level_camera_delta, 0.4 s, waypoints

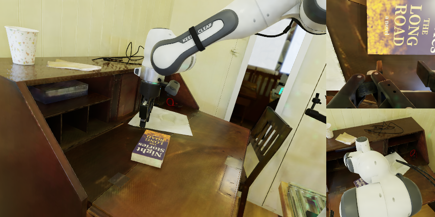R -10 335 742, 0 100 -1, -17 -1 -99, 57. Camera 410, 6 34 94, 98 -19 0

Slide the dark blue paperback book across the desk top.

R486528501500500500500
